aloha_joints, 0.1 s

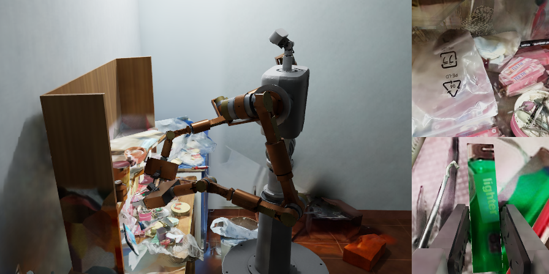R joints 163 -110 -131 -17 66 57 -60, 527 168 21, 6 52 -85, 100 3 9, 17. L joints 107 108 -90 -117 19 30 -15, 419 469 150, 93 2 -37, 1 -100 -1, 84. Camera -334 1658 920, 35 -87 -34, -93 -37 0
[1.860, 1.877, -1.569, -2.036, 0.334, 0.531, -0.270, 1.00, 2.846, -1.926, -2.278, -0.295, 1.158, 1.000, -1.049, 0.20]

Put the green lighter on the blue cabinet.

[1.860, 1.877, -1.569, -2.036, 0.334, 0.531, -0.270, 1.00, 2.845, -1.924, -2.278, -0.300, 1.157, 1.003, -1.046, 0.12]
